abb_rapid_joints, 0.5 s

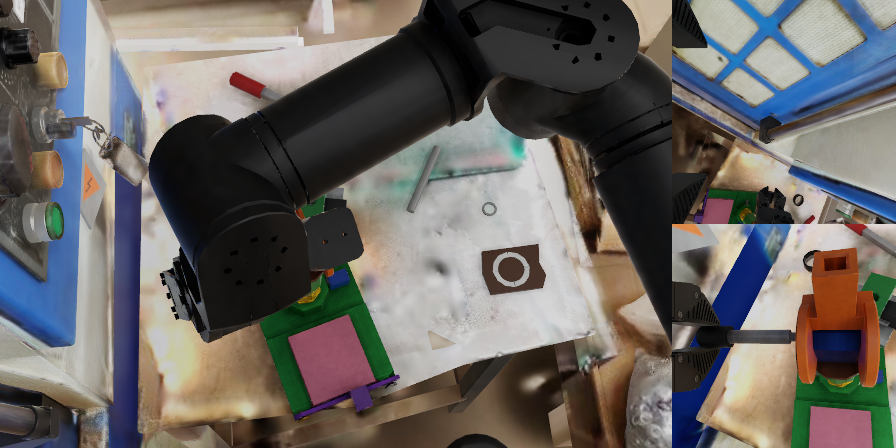R joints -106 -24 98 -98 56 -76 48, 459 -40 194, 43 5 -90, -85 38 -38, 20. L joints 136 39 -172 -118 -164 69 48, 265 234 528, 54 -9 -84, -16 -99 0, 108. Camera 169 35 1039, 26 -26 -93, -71 -71 0
T_ROB_R: MoveAbsJ [-105.7,-23.8,97.7,-97.8,55.8,-76.0,48.3], vmax, fine, tool0;
T_ROB_R: g_MoveTo 19.9;
T_ROB_L: MoveAbsJ [136.2,38.7,-171.7,-118.4,-163.9,69.0,48.0], vmax, fine, tool0;
T_ROB_L: g_MoveTo 107.7;

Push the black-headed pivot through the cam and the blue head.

T_ROB_R: MoveAbsJ [-109.3,-25.9,101.6,-101.5,56.1,-73.1,46.1], vmax, fine, tool0;
T_ROB_R: g_MoveTo 0.0;
T_ROB_L: g_MoveTo 107.8;
